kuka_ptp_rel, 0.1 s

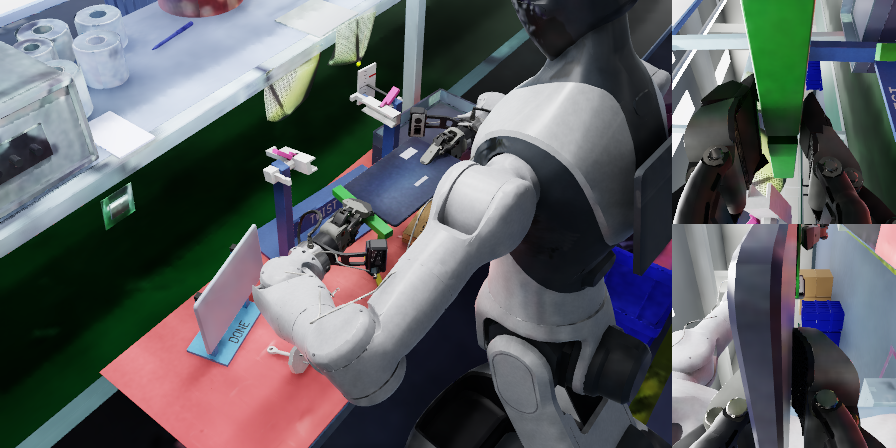R joints -72 -34 51 -118 48 -3 44, 281 -18 289, 4 100 0, 0 0 -100, 9. L joints 89 -17 -64 -104 115 29 62, 285 178 280, 10 -99 4, 0 -4 -100, 18. Camera -311 890 1140, 49 -52 -69, -73 -69 0

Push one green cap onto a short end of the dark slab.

R: GRIP(0.0)
L: PTP_REL {A1 1.20, A2 0.72, A3 0.01, A4 -0.96, A5 0.27, A6 1.26, A7 -2.20}
L: GRIP(3.8)
